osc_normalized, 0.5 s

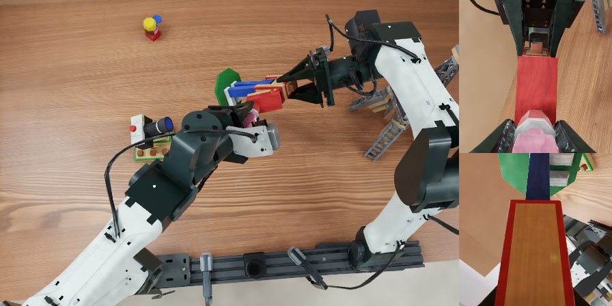R 334 -77 238, -6 96 -27, -63 -24 -73, 31. L 268 -2 271, 66 -64 -39, -66 -26 -71, 20. Camera -4 50 883, 31 -1 -95, -7 -100 -1

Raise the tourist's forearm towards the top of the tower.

[0.002, -0.003, 0.003, 0.002, -0.004, -0.005, 0.68, -0.040, -0.057, 0.055, 0.216, 0.081, 0.221, 0.86]
